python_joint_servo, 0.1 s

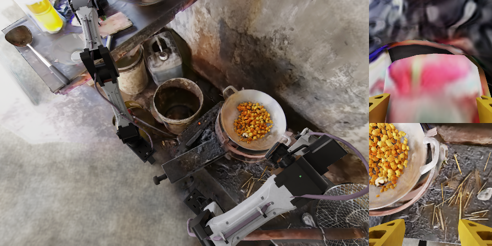R joints -12 76 98 -84 -6 -12, 272 -270 311, 49 0 -87, 3 -100 1, 48. L joints 61 131 140 -52 -11 -11, 263 768 250, 17 72 -67, 97 -23 -1, 68. Camera -30 -124 907, 27 25 -93, 68 -73 0
right.servo_j([-0.208, 1.323, 1.715, -1.463, -0.096, -0.214])
right.gripper.move(0.048)
left.servo_j([1.061, 2.284, 2.438, -0.913, -0.201, -0.184])
left.gripper.move(0.068)

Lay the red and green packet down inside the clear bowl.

right.gripper.move(0.049)
left.servo_j([1.071, 2.226, 2.459, -0.930, -0.204, -0.167])
left.gripper.move(0.027)
